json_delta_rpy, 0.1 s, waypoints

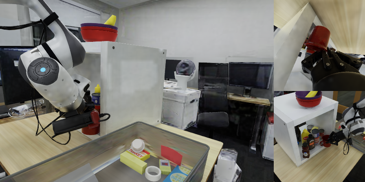R 537 -47 113, 64 46 -61, -72 64 -27, 12. Camera 131 -598 360, 81 56 -20, 58 -81 5

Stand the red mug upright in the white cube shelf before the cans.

{"arm": {"position": {"x": 13.8, "y": 2.3, "z": 2.2}, "rotation": {"roll": 0.2, "pitch": -2.0, "yaw": 1.5}, "grip": 0.00}}
